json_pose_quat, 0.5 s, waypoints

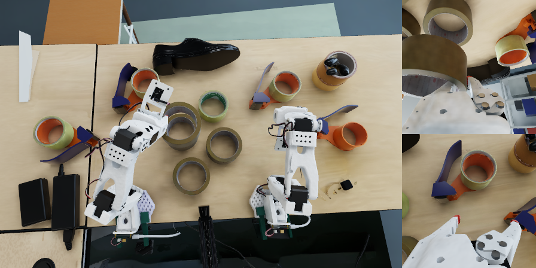R 212 -231 121, 49 -14 -86, -15 -99 7, 68. L 201 96 171, 54 -28 -79, 48 88 2, 9. Camera 6 14 696, 26 -3 -96, -5 -100 2
{"right": {"position": [0.212, -0.231, 0.121], "rotation": [0.056, 0.962, -0.065, 0.260], "gripper": 0.068}, "left": {"position": [0.201, 0.096, 0.171], "rotation": [0.314, 0.237, 0.917, -0.070], "gripper": 0.009}}

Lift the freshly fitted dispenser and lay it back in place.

{"right": {"position": [0.202, -0.274, 0.104], "rotation": [0.073, 0.952, -0.178, 0.238]}, "left": {"position": [0.205, 0.108, 0.181], "rotation": [0.323, 0.201, 0.922, -0.066], "gripper": 0.000}}
